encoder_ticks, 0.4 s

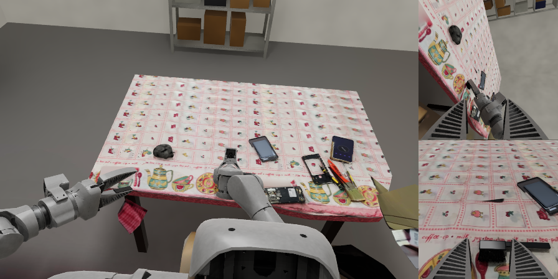R joints -25 8 -28 -68 32 -40 -40, 696 8 35, 72 -1 -70, -1 -100 0, 66. L joints 83 30 -42 -112 -144 60 33, 435 294 262, 74 -58 -33, 23 -24 94, 61. Camera -114 45 988, 71 4 -70, 9 -100 4
1762,2136,1728,1277,2412,1591,1588,66,2991,2387,1565,776,411,2732,2426,61

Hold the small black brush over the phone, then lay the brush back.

1730,2147,1768,1088,2456,1428,1489,67,2991,2387,1565,776,411,2732,2426,62
